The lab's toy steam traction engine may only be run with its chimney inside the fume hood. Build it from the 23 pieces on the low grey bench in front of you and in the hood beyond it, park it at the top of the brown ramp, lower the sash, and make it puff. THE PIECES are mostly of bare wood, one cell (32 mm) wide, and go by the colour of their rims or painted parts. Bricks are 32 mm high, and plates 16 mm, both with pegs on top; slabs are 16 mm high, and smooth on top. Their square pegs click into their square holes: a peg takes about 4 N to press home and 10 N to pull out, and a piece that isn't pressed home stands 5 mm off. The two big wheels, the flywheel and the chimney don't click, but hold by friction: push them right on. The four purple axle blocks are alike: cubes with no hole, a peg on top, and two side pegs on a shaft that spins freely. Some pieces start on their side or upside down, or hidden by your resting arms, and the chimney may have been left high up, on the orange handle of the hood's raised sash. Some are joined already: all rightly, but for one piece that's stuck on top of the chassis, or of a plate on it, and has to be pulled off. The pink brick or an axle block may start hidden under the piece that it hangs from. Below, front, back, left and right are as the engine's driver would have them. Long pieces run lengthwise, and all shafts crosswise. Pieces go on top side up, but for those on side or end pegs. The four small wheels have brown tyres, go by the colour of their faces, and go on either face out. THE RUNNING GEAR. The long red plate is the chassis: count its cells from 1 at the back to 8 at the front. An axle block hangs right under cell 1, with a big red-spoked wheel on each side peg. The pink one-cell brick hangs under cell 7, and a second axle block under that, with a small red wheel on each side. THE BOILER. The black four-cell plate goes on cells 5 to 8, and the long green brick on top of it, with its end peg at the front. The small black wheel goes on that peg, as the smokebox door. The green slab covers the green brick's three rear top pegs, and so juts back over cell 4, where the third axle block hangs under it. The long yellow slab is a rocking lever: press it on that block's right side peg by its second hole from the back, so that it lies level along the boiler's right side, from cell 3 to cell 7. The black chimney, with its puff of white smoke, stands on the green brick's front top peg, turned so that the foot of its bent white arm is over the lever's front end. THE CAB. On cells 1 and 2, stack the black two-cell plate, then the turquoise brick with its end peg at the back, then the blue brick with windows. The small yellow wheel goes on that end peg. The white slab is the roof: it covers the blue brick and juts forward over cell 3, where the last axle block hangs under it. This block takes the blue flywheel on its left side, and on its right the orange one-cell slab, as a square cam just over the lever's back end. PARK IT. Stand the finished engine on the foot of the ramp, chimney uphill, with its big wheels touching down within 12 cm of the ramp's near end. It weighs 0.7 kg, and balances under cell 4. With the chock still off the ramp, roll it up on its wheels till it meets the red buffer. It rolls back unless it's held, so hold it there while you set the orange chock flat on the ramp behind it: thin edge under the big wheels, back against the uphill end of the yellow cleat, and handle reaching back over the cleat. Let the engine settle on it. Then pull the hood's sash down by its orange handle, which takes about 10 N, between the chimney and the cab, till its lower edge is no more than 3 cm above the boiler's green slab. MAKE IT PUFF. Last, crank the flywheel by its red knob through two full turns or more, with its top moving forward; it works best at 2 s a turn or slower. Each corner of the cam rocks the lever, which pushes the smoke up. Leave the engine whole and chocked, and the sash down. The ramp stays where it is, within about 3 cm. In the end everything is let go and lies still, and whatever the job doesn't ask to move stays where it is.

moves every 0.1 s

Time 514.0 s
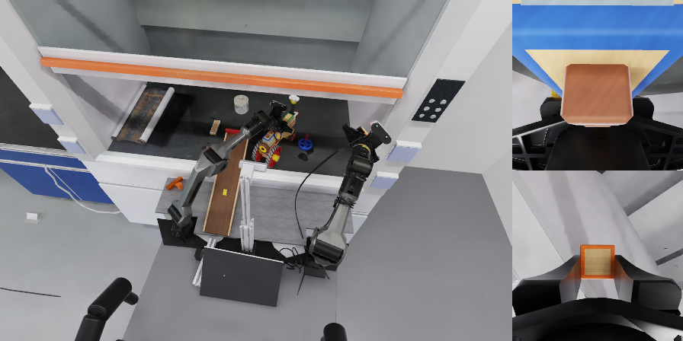C554 R594680419532534589429446546031 L534742487541571557417504555031

L491470515509497498490
L491473515508497498490
L491476514507497499490
L490477513507497499490
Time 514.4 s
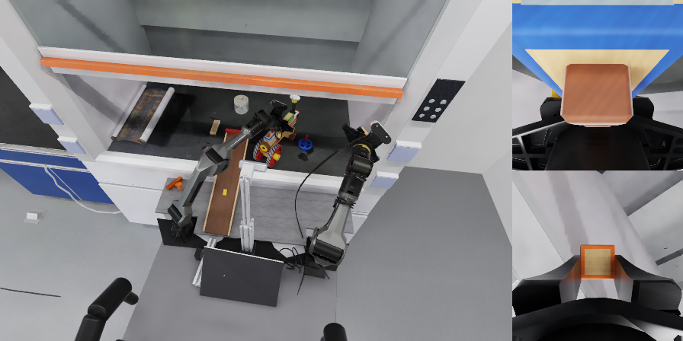C554 R594680419532534589429446546031 L535742489542570558417503556031

L488476512507497499490
L488476511507497499490
L488476511507497499490
L488476511507497499490
L488476511507497499490
L489477510506497499490
L489478509506497499490
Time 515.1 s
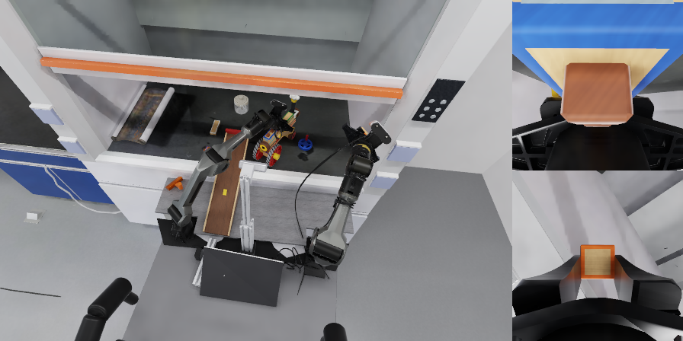C554 R594680419532534589429446546031 L533742490540570558416502555031

L491479508506498499490
L497480504505499498490
L503481499504501497490
L506483496503502496490
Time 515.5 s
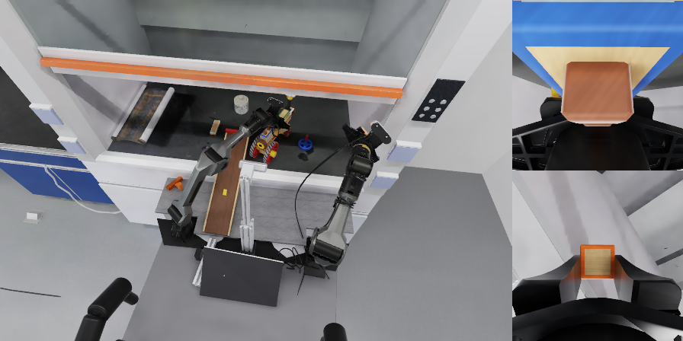C554 R594680419532534589429446546031 L530741493537570561415500552031

L506485496503502497490
L506489497502502497490
L507495497
L505499498
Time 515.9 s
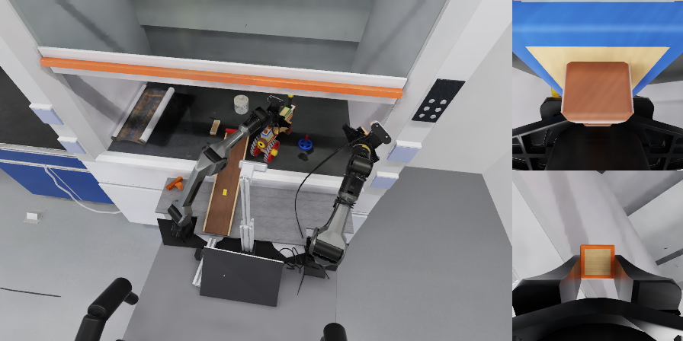C554 R594680419532534589429446546031 L531738492539568562415501553031

L503500499
hold
hold
hold
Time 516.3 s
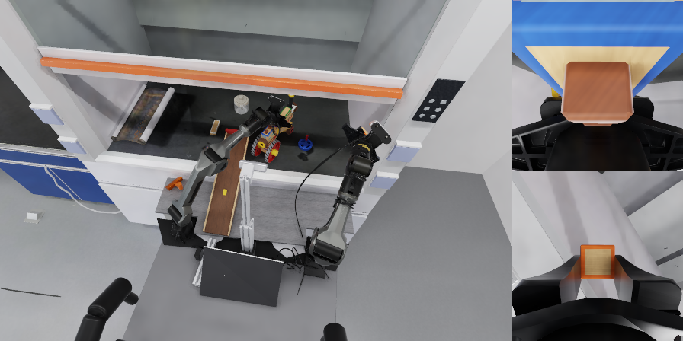C554 R594680419532534589429446546031 L531737492540567562415501553031

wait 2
L500503500499500501490
L501506500
L501509500498500502490
L501513500498500502490
L501517501498500503490
L501519501497500503490
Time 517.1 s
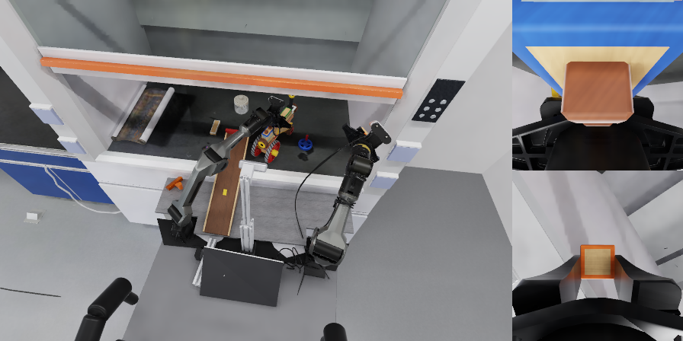C554 R594680419532534589429446546031 L532739492540568562416501554031

L501516501498500502490
L501516501498500502490
L501516501498499502490
L500514501498499502490
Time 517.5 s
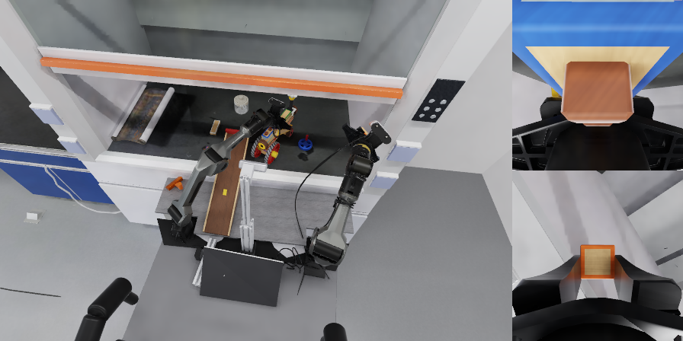C554 R594680419532534589429446546031 L532741492539569561416501554031

L500514501498499502490
L500514501497499502490
L500515501497499502490
L500512501498499502490
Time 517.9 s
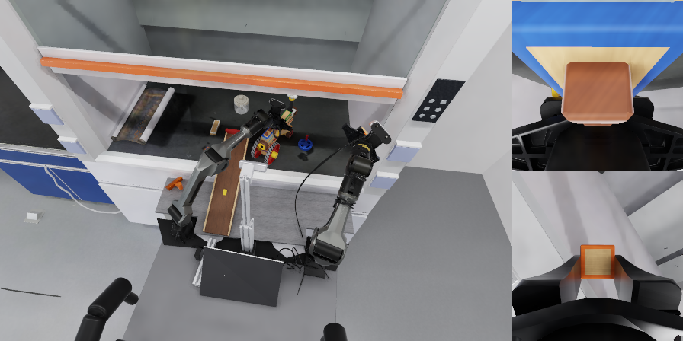C554 R594680419532534589429446546031 L532743492539570560416500554031

L499511500498499502490
L499511500498499502490
L499511500498499502490
L499511500498499502490
L499511500498499502490
L499510500
L499510500
L499509500
L500509500
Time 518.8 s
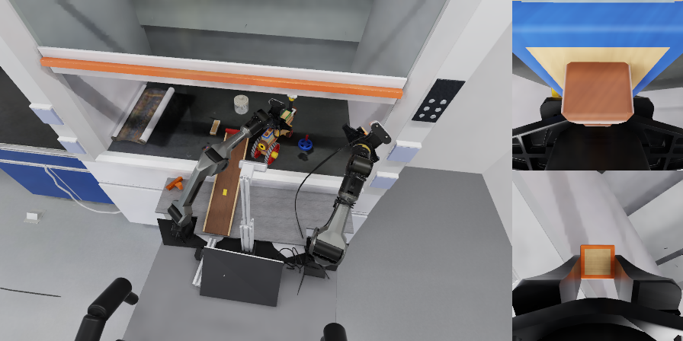C554 R594680419532534589429446546031 L532743492538570561415501553031

L500509500
L500508499
L500507499
L500507499
L500507499
L500507499
L500506499
L500506499
L500506499
L500505499
L500505499
L500505499
L500505499
L500505499
L500504499
L500504499
L500504500
L500504500
L500503500
L499503499
L499503499
L500503499
L499503499
L499503499
L499503499
L499503500
L499503500
L500502499
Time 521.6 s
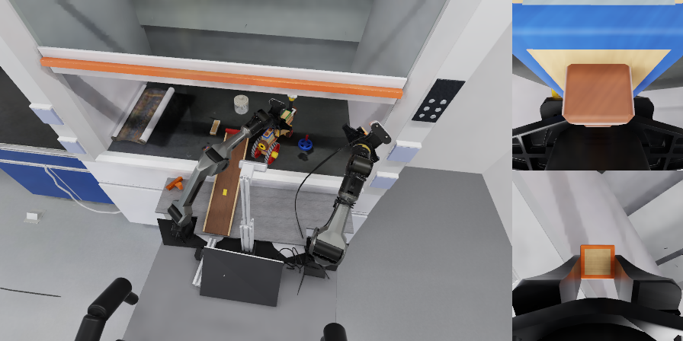C554 R594680419532534589429446546031 L532743492538570561415500553031

L500503500499500500529
L499502500499500500529
L499502500499500500520
L500502500
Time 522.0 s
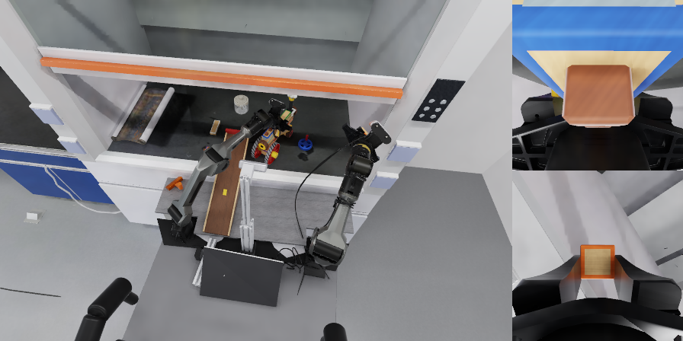C554 R594680419532534589429446546031 L532743492538570561415500553059

hold
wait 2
L497490500501500500500
L495478499503499499500
L492464495505499498500
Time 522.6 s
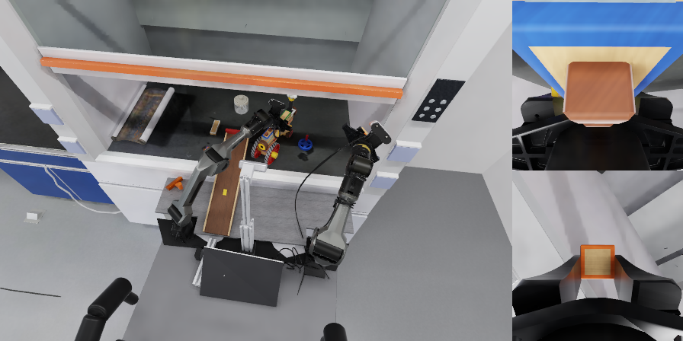C554 R594680419532534589429446546031 L531743492537571560415500553059

L491449492507500496500
L488430487512500493500
L486414484516500490500
L489425490515500490500
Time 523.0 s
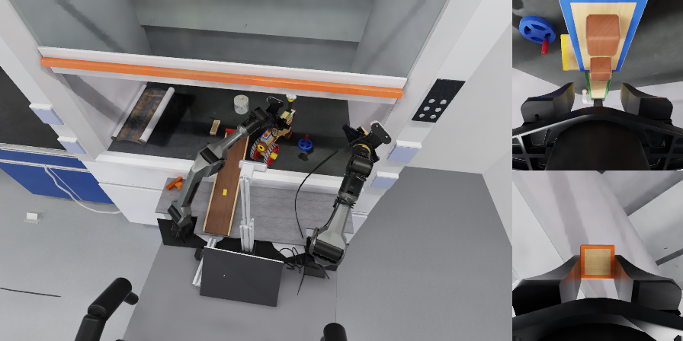C554 R594680419532534589429446546031 L528733486538568562415500553059

L483444508512498492500
L474464523509497495500
L466474531508496497500
L472473527508497497500
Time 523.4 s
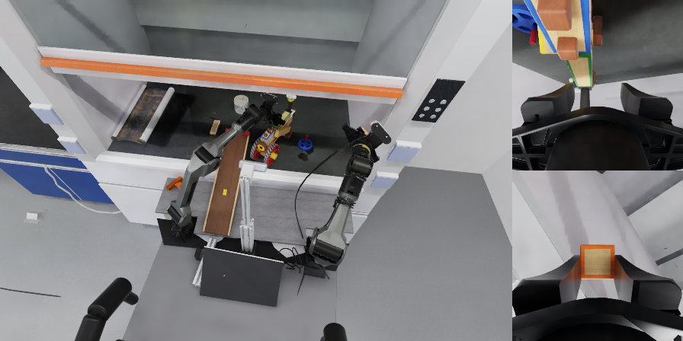C554 R594680419532534589429446546031 L521730491536567565413499550059

L472469525509497496500
L470468525509497496500
L466470527509497496500
L473469522509498496500
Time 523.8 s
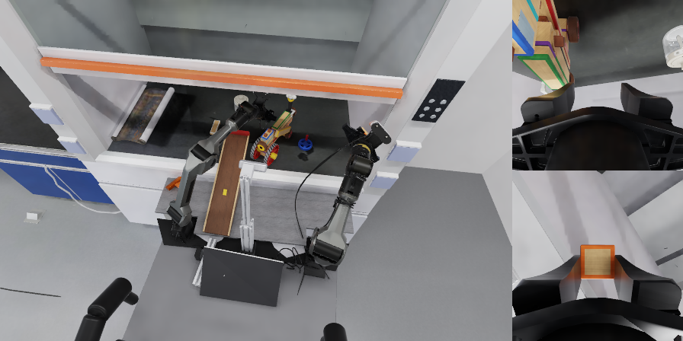C554 R594680419532534589429446546031 L512732498533567566411497546059

L471469522509497496500
L468469524509497496500
L464469526509496496500
L472468520509497496500
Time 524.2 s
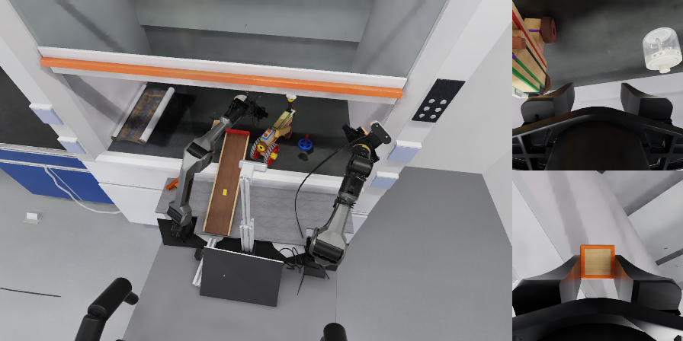C554 R594680419532534589429446546031 L502733504529567568410497543059

L470469520509497496500
L467469520509497496500
L463470522509497497500
L471469518509497497500
